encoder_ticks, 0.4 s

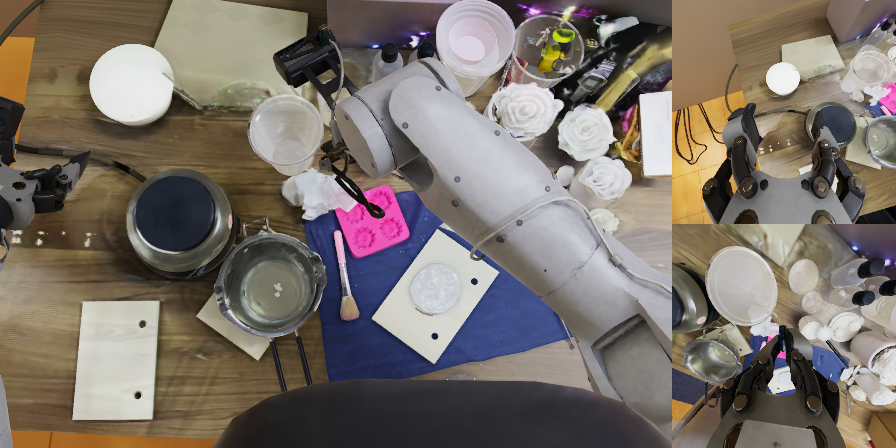R joints -23 -82 27 -70 -42 18 79, 513 24 131, 27 19 -94, 58 -82 0, 7. L joints 84 -80 -115 -118 60 -31 -69, 457 351 210, 78 -20 -59, -28 -96 -5, 71. Camera 181 25 992, 25 1 -97, 5 -100 0
1782,1112,2356,1247,1575,2253,2950,7,3005,1143,742,703,2733,1690,1268,71

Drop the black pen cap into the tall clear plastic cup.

1845,893,2339,1566,1579,2155,2847,0,3001,1168,766,694,2720,1731,1227,70
